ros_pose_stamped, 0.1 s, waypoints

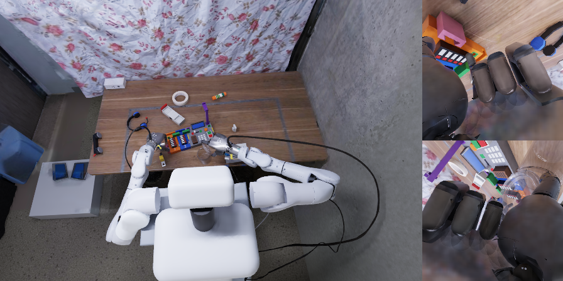R 390 -25 130, 35 34 -87, -71 -52 -48, 81, tips -55 -110 238, -59 -207 243, -20 -140 138, -1 -142 133, 16 -149 128. L 446 233 71, -2 -2 -100, 95 30 -2, 51, tips -90 132 214, -90 196 219, -43 152 124, -25 150 119, -8 162 112. Camera -192 -21 1305, 47 -1 -88, -6 -100 -1
right_pose: {position: {x: 0.3897, y: -0.0253, z: 0.1305}, orientation: {x: -0.868, y: 0.429, z: -0.081, w: 0.238}}
right_gripper: {position: 0.0805}
right_thumb: {thumb_x: -0.0554, thumb_y: -0.1105, thumb_z: 0.2379}
right_index: {index_x: -0.0593, index_y: -0.2072, index_z: 0.2429}
right_middle: {middle_x: -0.0196, middle_y: -0.1399, middle_z: 0.1379}
right_ring: {ring_x: -0.0009, ring_y: -0.1417, ring_z: 0.1332}
right_little: {little_x: 0.0162, little_y: -0.1493, little_z: 0.1280}
left_pose: {position: {x: 0.4457, y: 0.2334, z: 0.0713}, orientation: {x: -0.591, y: -0.807, z: 0.015, w: 0.000}}
left_gripper: {position: 0.0505}
left_thumb: {thumb_x: -0.0901, thumb_y: 0.1321, thumb_z: 0.2140}
left_index: {index_x: -0.0899, index_y: 0.1963, index_z: 0.2189}
left_middle: {middle_x: -0.0428, middle_y: 0.1521, middle_z: 0.1242}
left_ring: {ring_x: -0.0251, ring_y: 0.1502, ring_z: 0.1187}
left_little: {little_x: -0.0085, little_y: 0.1617, little_z: 0.1115}

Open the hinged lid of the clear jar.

right_pose: {position: {x: 0.3965, y: -0.0357, z: 0.1280}, orientation: {x: -0.853, y: 0.440, z: -0.028, w: 0.281}}
right_gripper: {position: 0.0375}
right_ring: {ring_x: -0.0009, ring_y: -0.1417, ring_z: 0.1331}
left_pose: {position: {x: 0.4458, y: 0.2334, z: 0.0708}, orientation: {x: -0.591, y: -0.806, z: 0.014, w: 0.000}}
left_gripper: {position: 0.0526}
left_thumb: {thumb_x: -0.0901, thumb_y: 0.1323, thumb_z: 0.2140}
left_index: {index_x: -0.0893, index_y: 0.1952, index_z: 0.2189}
left_little: {little_x: -0.0085, little_y: 0.1618, little_z: 0.1115}
